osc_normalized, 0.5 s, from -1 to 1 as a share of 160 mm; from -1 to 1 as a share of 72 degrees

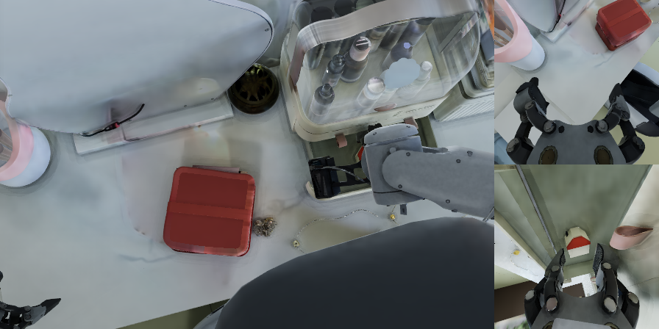R 344 -238 44, 24 -17 -95, 97 -1 25, 53. L 278 370 153, 51 -57 -64, -74 -67 0, 119. Camera 190 41 1022, 19 -5 -98, -25 -97 0

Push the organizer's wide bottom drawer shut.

[-0.013, -0.003, 0.106, 0.056, -0.010, 0.014, 0.15, 0.000, 0.000, 0.000, 0.000, 0.000, 0.000, -0.99]
